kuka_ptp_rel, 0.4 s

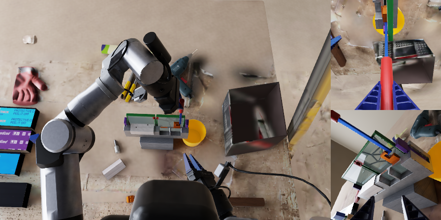R joints -18 -64 77 -145 63 60 56, 315 -82 201, 91 39 -16, 12 -60 -79, 36. L joints -109 37 -61 -58 110 89 -50, 445 -49 353, 0 -36 -93, 100 -4 1, 16. Camera 55 -18 1173, 41 2 -91, 2 -100 -1

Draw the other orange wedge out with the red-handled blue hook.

R: GRIP(36.4)
L: PTP_REL {A1 -1.65, A2 -0.77, A3 0.26, A4 2.57, A5 0.44, A6 1.50, A7 0.61}
L: GRIP(0.0)
